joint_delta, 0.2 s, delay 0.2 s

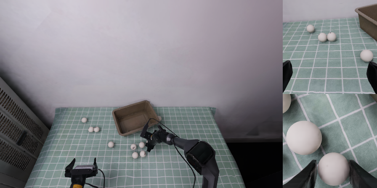R joints 37 112 -64 0 28 -30, 329 -53 28, 23 18 -96, 90 -41 14, 39. L joints 3 -1 1 1 24 2, 174 308 155, 94 7 -34, 3 -99 -10, 100. Camera -79 31 950, 68 -3 -73, -2 -100 2

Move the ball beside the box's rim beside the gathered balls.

R501501500491508502517
